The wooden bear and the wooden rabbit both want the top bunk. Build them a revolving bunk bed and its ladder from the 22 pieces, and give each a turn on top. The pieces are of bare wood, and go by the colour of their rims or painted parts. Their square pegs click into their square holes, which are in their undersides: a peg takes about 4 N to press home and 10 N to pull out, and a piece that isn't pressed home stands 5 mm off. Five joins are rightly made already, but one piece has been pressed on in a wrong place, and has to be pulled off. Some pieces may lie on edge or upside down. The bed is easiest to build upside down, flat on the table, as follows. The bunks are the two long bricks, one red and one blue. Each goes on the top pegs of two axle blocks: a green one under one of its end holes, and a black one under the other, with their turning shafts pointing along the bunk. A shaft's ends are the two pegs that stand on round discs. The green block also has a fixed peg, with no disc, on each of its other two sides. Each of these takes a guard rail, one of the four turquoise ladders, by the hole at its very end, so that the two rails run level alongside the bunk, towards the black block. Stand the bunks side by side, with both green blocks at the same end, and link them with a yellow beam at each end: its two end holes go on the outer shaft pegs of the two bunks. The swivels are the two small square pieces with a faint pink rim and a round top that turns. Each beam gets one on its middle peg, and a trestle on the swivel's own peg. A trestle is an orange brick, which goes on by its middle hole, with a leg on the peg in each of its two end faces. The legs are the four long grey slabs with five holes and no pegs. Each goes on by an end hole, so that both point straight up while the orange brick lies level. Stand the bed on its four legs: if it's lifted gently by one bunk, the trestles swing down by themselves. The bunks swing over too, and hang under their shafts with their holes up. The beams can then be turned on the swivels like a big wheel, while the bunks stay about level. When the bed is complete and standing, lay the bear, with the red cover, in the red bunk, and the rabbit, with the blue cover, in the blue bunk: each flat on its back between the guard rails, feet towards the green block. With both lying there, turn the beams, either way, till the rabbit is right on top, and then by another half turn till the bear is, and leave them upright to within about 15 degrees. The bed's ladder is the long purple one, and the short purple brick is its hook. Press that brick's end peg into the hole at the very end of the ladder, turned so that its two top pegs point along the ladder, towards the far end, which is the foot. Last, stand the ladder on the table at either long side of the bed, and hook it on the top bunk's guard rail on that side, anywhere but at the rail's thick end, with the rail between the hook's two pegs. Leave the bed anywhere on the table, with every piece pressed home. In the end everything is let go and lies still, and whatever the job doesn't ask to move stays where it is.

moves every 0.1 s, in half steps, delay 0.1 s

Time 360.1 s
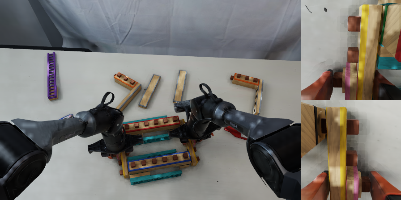C556 R536687334499600503598500519042 L476688321502600499598498518042

R464496498500502502490 L521490525512500491490
R450496496500500506490 L534488534515500487490
R436496495500498510490 L544484546521498483490
R430494495501502512490 L552480552523498479490
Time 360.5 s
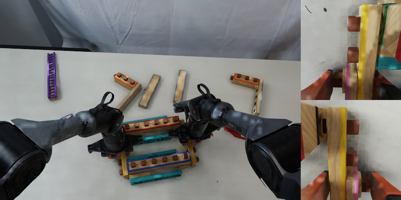C556 R536687333501600503598499518042 L476688321502600499598498518042

R424494496503504514490 L561478555525498477490
R430494495503504514490 L559478555525496477490
R434494495503498512490 L559478555525496479490
R432494495503496514490 L561478555525496477490
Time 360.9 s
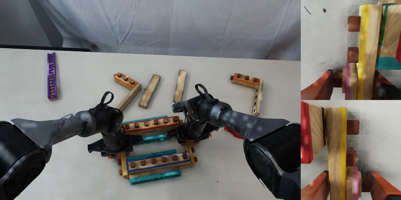C556 R534687333500600503599499517042 L476688321502600499598498517042

R428492497503496514490 L565476559527496477490
R428492495503498514490 L565476559527496477490
R428492495503498514490 L565476557527496477490
R470496499502498506490 L529488527514496489490
R510500504500496496490 L496500496500498502490
R512500503 L494500496498498502490
R512500501498498496490 L492502496
R506500502 L494502496
R506500504 L494502496
R506500504 L494502494
R506500504 L494502494
R506500502 L494502494
R506500504 L494502494
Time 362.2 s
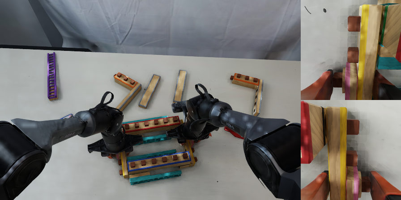C556 R534687333501600503598499517042 L476688321503600499598498518042

R506500504 L496502494
R506500502 L496502496
R506502502 L496502496
R504502502 L496502496
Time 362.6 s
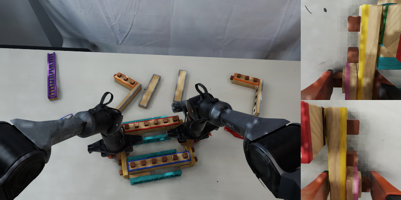C556 R534687333501600503598499518042 L476688321503600499598497518042

R504502502 L496502496
R504502500 L496500496
R504502500 L496502496
R504500500 L496502498
R504500500
R504500500
hold
R500500498 L502500500
R494500498 L504498502500500500490
R496500498 L502500502
R498500500
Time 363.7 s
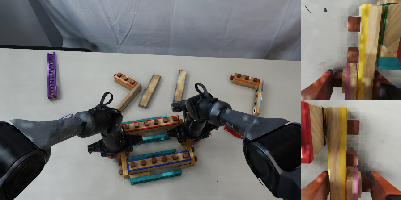C556 R534687334501600503598499518042 L476688321503600500598497518042

L500500502500500500515
L502500502500500500515
L502500502500500500513
R494500498 L504496506
